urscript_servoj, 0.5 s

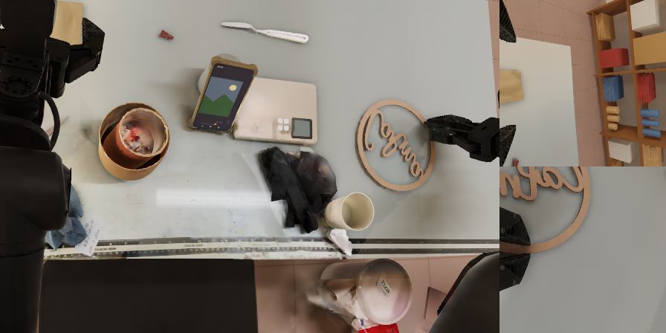R joints -4 -39 -7 -56 5 15 55, 384 -534 14, 42 26 -87, 50 -87 -2, 11. L joints 12 10 1 -125 5 53 -5, 486 239 174, 81 -9 -57, -13 -99 -4, 94. Camera 150 200 866, 15 -34 -93, -5 -94 33
servoj([-0.0683, -0.6811, -0.1204, -0.9796, 0.0862, 0.2560, 0.9557]) # right
rq_move(225) # right
servoj([0.2021, 0.1800, 0.0208, -2.1827, 0.0885, 0.9269, -0.0878]) # left
rq_move(2) # left

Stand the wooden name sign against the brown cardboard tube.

servoj([-0.1477, -0.7128, -0.0355, -1.0602, 0.0895, 0.4740, 1.1510]) # right
rq_move(255) # right
servoj([0.3910, 0.3143, -0.1686, -2.2388, 0.0309, 0.6394, 0.1038]) # left
rq_move(102) # left
